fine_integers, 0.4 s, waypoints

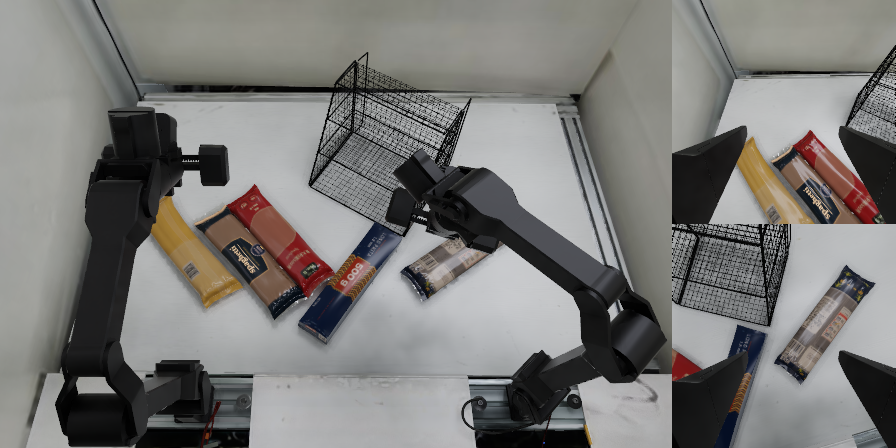R 276 -140 192, 40 -8 -91, -32 -95 -6, 85. L 354 305 304, 79 0 -61, -1 -100 -2, 85. Camera -154 43 959, 49 0 -87, -1 -100 0
27599,-14032,19217,30166,-5121,6582,8509,35419,30454,30352,-28117,219,-13772,8518

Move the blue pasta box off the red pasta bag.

24310,156,11172,30015,-9388,283,8509,35419,30454,30353,-28117,219,-13772,8518
